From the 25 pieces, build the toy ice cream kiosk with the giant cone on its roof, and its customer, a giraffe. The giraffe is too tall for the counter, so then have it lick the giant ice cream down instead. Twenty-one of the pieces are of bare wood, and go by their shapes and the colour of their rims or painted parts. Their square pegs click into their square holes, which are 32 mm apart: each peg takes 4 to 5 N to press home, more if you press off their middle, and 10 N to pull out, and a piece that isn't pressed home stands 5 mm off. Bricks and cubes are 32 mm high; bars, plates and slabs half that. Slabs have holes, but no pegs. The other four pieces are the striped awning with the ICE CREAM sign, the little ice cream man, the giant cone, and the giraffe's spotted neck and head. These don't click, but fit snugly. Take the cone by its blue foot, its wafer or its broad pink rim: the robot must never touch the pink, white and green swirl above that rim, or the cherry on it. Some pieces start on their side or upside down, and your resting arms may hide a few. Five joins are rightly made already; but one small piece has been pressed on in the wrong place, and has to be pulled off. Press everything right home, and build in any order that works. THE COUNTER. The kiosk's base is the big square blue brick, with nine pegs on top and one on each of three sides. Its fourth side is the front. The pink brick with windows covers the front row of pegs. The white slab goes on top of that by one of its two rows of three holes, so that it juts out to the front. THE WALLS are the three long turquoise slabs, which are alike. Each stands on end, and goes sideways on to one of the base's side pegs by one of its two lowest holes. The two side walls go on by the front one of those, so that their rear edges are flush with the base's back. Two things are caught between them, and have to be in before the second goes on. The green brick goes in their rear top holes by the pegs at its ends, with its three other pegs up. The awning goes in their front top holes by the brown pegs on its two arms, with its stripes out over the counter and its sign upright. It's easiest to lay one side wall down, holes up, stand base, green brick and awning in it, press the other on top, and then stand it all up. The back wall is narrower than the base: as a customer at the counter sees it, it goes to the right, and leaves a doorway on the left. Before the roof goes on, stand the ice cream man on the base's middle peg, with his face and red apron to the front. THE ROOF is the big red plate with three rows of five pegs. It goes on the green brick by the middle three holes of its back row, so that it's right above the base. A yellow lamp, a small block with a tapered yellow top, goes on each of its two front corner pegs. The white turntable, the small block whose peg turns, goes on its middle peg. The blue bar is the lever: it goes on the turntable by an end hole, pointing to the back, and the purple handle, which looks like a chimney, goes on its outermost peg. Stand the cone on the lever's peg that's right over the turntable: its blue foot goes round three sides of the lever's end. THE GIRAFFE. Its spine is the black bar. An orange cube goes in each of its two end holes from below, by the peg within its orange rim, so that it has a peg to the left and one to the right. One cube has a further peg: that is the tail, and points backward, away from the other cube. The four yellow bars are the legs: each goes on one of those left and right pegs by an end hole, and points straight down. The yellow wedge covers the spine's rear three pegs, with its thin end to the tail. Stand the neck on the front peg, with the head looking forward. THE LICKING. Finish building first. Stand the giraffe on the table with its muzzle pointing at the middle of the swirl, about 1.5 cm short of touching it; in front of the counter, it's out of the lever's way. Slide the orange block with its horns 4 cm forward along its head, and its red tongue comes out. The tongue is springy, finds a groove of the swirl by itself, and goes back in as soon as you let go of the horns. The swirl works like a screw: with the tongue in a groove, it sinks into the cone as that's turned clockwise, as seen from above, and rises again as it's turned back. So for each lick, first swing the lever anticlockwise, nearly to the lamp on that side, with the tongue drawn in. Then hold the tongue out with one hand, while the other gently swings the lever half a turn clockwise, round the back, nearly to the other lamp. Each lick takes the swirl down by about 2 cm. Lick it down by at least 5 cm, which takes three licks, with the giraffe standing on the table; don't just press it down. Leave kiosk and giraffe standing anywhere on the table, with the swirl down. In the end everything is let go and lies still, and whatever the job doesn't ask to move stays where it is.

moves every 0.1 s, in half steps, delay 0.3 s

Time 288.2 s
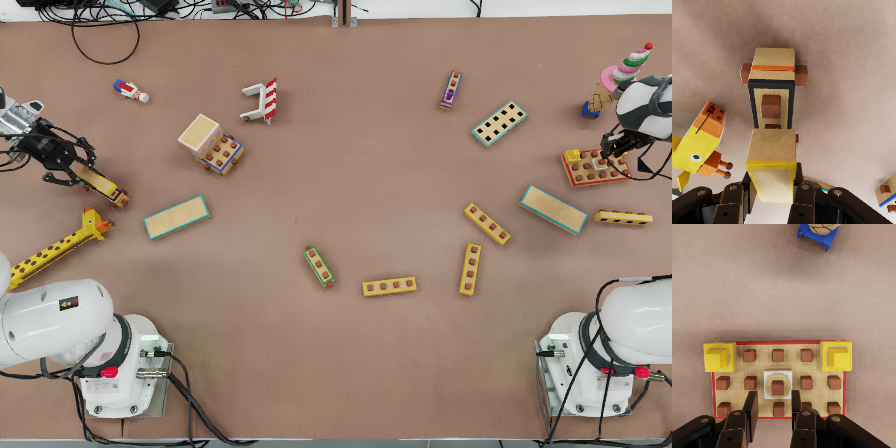C570 R667746389499600501599501515031e639600306 L341744367555578470547500588032e351609314

L496480500
L496480500
L496480500
L496482500
L496484500
L496490498
L496496496
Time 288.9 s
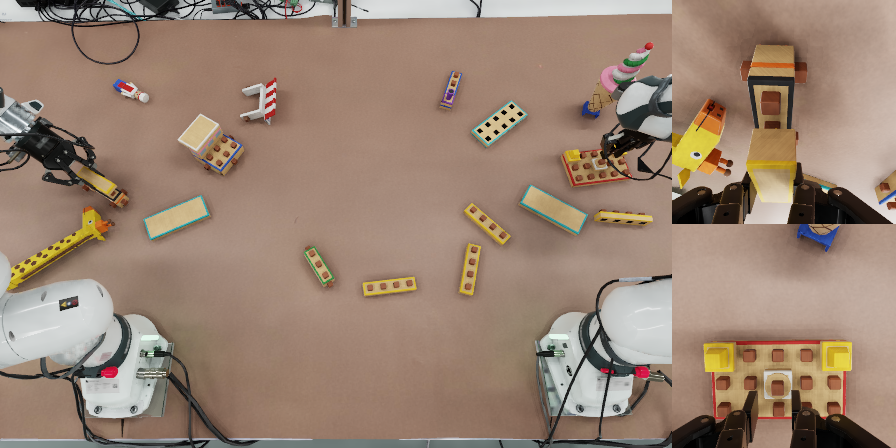C570 R667746389499600501599501515031e639600306 L341743367556577470547500588032e351609313

L498500496
L498502496
L498502496
L498502496
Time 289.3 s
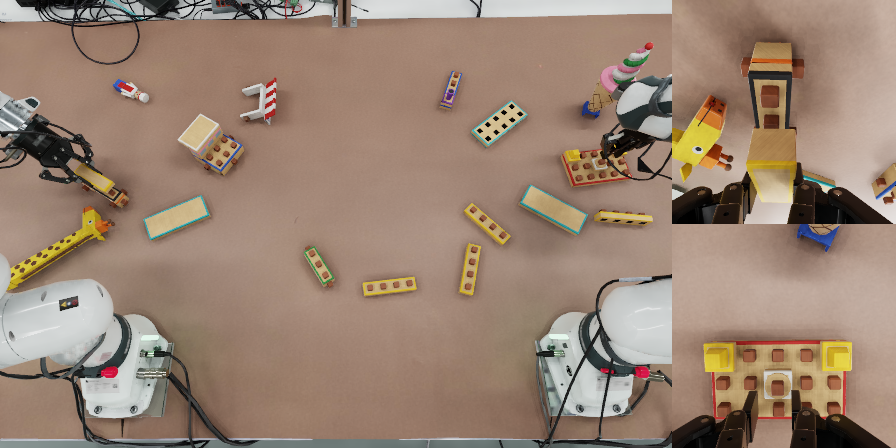C570 R667746389499600501599501515031e639600306 L341741368556578471547499588032e352609313

L498502496
L498502496
L498502496
L498502496
L498502496
L498502496
L498502496
L498502496
L500502496
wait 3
L502504498498500500490
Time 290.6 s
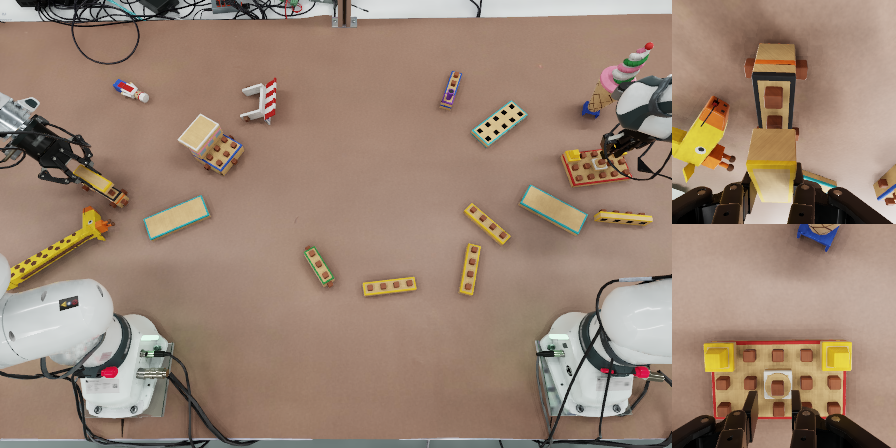C570 R667746389499600501599501515031e639600306 L341741367555578470547500588032e351609312

L500506498496500498490
L500506498
L498508500
L498510502
L498510504
L498512504
L498512504
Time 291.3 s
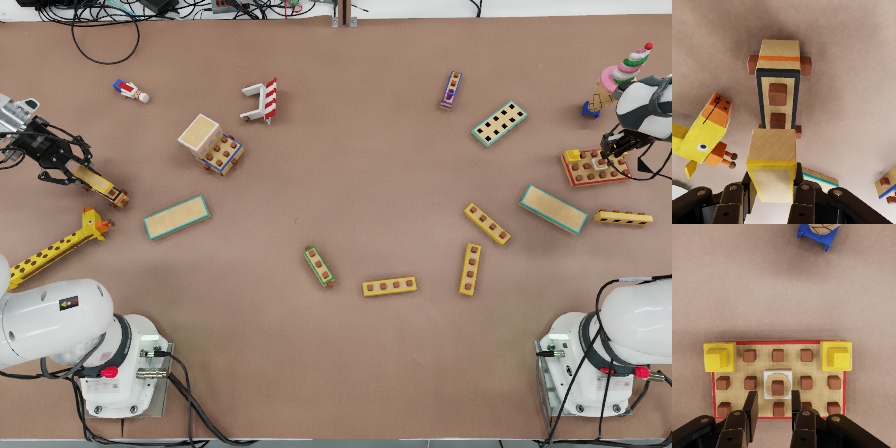C570 R667746389499600501599501515031e639600306 L341741366556577469547501588032e351609313

L498514504
L498514504
L498516504
L498516504
L498516504
L498516504
L498516506
L498516506
L498512508
L496510510
L496506512
L496506514
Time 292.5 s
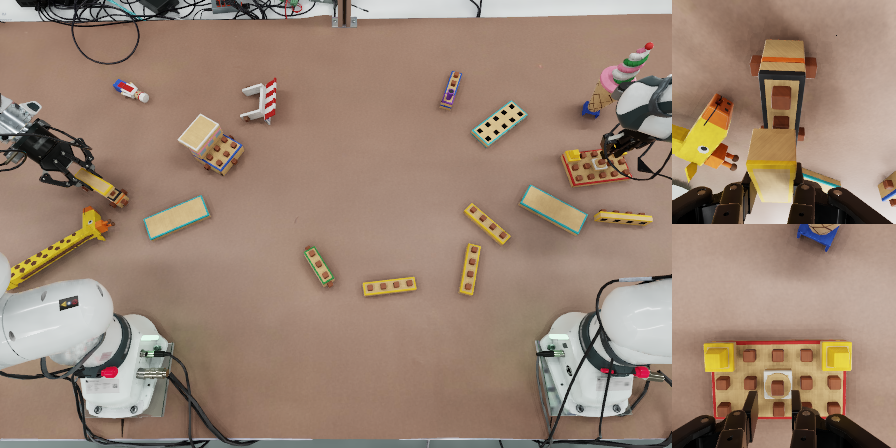C570 R667746389499600501599501515031e639600306 L341743365556576468547502588032e351609313

L496506514
L496508514
L496508514
L496508514
L496508514
L496508514
L496508512
L496508510
L498506506
L498504504
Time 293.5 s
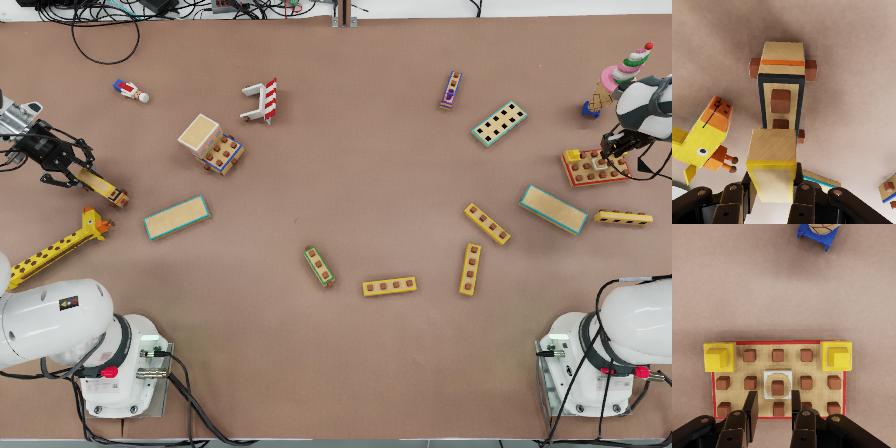C570 R667746389499600501599501515031e639600306 L341744366556577468547502588032e351610314

L500504504
L500506504
L500510504
L500512502
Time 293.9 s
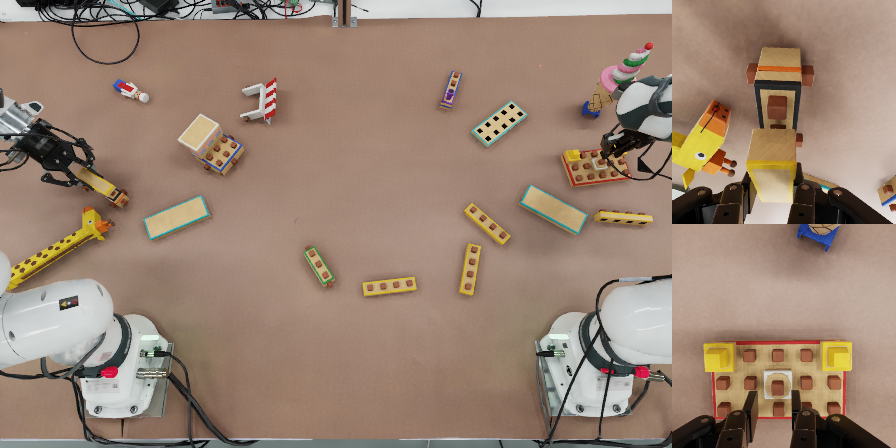C570 R667746389499600501599501515031e639600306 L341744367556577468547502588032e351610315

L500514502
L500516502
L500518502
L500520502
L500520502
L500520502
L500520502
L500520502
L500520502
L500520502
L500520502
L500520502
L500512504
L500504504
L500498504
L500494504
L500490504
L502486504
L502484502
L502484500
L504484498
L504484496
L504486496
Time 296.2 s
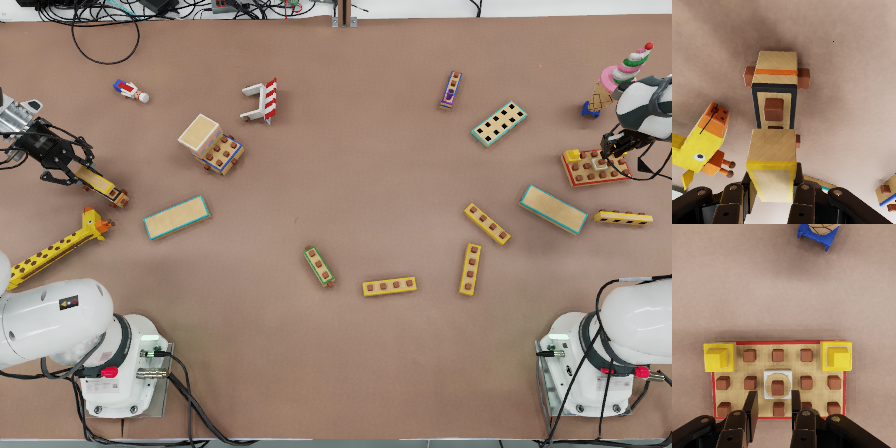C570 R667746389499600501599501515031e639600306 L340744367556577469547501588032e351610315

L504486496
L504488496
L504488496
L504490496
L504490496
L504490496
L504492496
L504492496
L504494496
L504494496
L504496496
L504496496
L504498496
L504498496
L504498496
L504498496
L504500496
L504500496
L504500496
L504500496
L504500496
L504500496
L504502496
L504502498
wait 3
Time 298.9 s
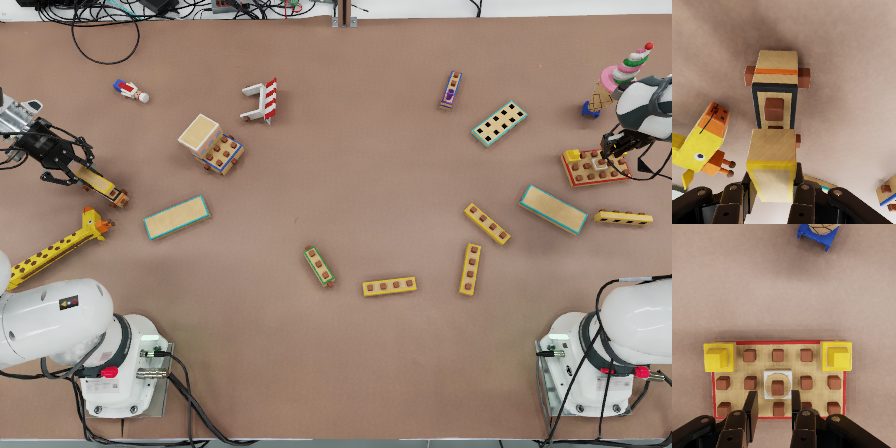C570 R667746389499600501599501515031e639600306 L340744367556577468547502588032e351610315

L502502500
hold
L502504502
L502506502
L502508502
L502510502
L502512502
L502514502
L500516502
L500516504
L500512506
L498510508
L498510508
